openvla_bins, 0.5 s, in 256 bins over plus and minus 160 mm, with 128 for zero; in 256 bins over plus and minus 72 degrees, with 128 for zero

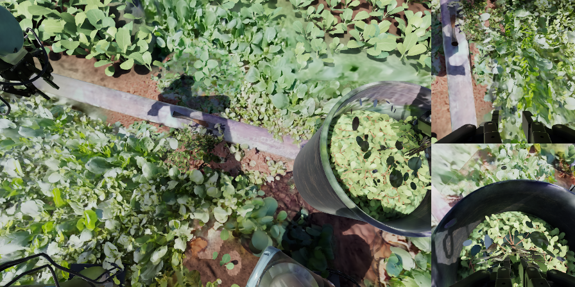R 432 -19 474, 19 62 76, -86 48 -18, 15. L -460 -147 648, 18 43 89, -45 84 -32, 33. Camera 1135, -2 -37 -93

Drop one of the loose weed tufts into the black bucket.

127 128 128 128 128 128 1 128 128 128 128 128 128 96
